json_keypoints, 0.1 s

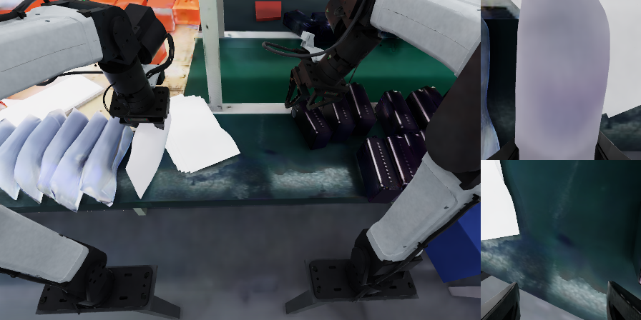R 341 -162 163, 10 38 -92, 23 -91 -35, 61. L 300 168 144, 22 3 -97, -1 -100 -4, 37. Camera -83 -3 549, 57 -4 -82, -4 -100 2
{"right": {"points": [328.7, -207.7, 273.0, 331.4, -125.3, 176.9, 350.2, -198.6, 148.6]}, "left": {"points": [273.3, 164.0, 261.0, 299.8, 139.6, 143.1, 300.2, 196.2, 145.1]}}

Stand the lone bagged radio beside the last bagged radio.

{"right": {"points": [346.8, -186.7, 252.0, 340.5, -99.2, 162.6, 358.8, -161.0, 129.9]}, "left": {"points": [270.5, 192.7, 259.3, 297.3, 183.7, 142.3, 297.4, 203.7, 142.4]}}
